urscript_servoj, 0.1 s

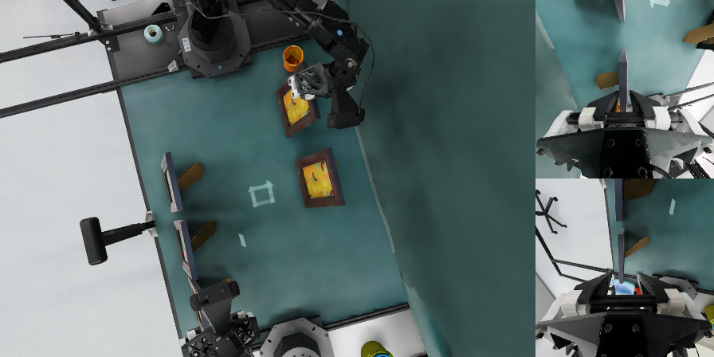R joints 22 -25 30 19 77 20, -155 -254 231, -36 1 -93, 93 -1 -36, 52. L joints 46 4 13 -13 87 48, 194 210 167, -32 1 -95, -95 1 32, 21. Camera 36 2 940, 1 4 -100, 97 -26 0
servoj([0.3877, -0.4287, 0.5159, 0.3276, 1.3459, 0.3509]) # right
rq_move(52) # right
servoj([0.7947, 0.0616, 0.2200, -0.2253, 1.5249, 0.8408]) # left
rq_move(174) # left

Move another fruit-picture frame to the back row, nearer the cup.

servoj([0.4559, -0.3938, 0.5782, 0.3305, 1.2356, 0.3922]) # right
servoj([0.7932, 0.0593, 0.2109, -0.2283, 1.5433, 0.8357]) # left
rq_move(50) # left
